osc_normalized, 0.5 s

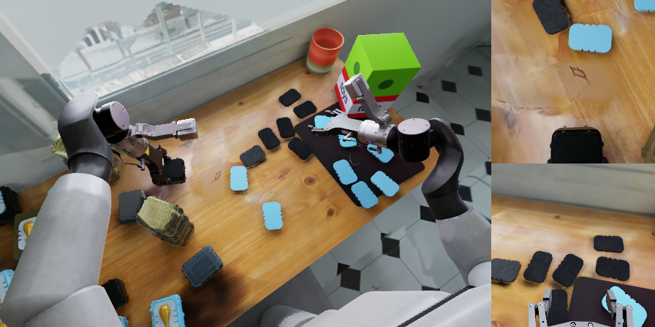R 465 -331 126, 79 22 -57, 25 -97 -2, 71. L 559 119 79, -9 -24 -97, -95 33 1, 62. Camera 181 80 772, 37 -21 -90, -48 -88 1

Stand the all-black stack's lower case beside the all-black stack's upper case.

[0.000, 0.000, 0.000, 0.000, 0.000, 0.000, -1.00, -0.052, 0.301, 0.224, 0.006, -0.011, 0.123, -0.10]
